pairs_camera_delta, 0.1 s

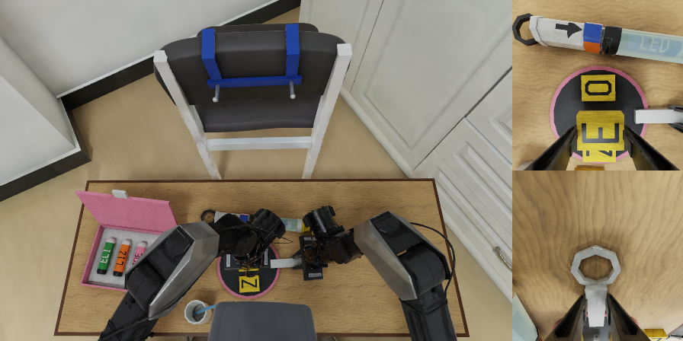R 107 247 942, -43 39 82, 6 91 -40, 22. L -20 240 907, 3 41 91, 100 -6 0, 52. Camera 1276, -2 -41 -91

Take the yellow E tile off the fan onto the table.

R: position x=+3 y=+2 z=+5 rotation rx=-0.1 ry=+1.0 rz=+0.2 grip=-13 | L: position x=-23 y=-13 z=-2 rotation rx=+0.4 ry=-0.1 rz=-0.2 grip=-16
